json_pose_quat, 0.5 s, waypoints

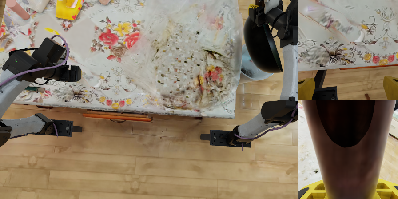R 528 -413 343, 78 38 -49, 55 -79 27, 23. L 220 323 237, 19 -12 -97, -1 -99 12, 79. Camera -3 1 1036, 17 -3 -98, 6 -100 4
{"right": {"position": [0.528, -0.413, 0.343], "rotation": [0.035, -0.802, -0.321, -0.503], "gripper": 0.023}, "left": {"position": [0.220, 0.323, 0.237], "rotation": [0.060, 0.993, 0.003, 0.097], "gripper": 0.079}}

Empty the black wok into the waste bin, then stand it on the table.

{"right": {"position": [0.539, -0.407, 0.319], "rotation": [0.047, -0.809, -0.323, -0.489], "gripper": 0.000}, "left": {"rotation": [0.060, 0.994, 0.004, 0.097], "gripper": 0.080}}
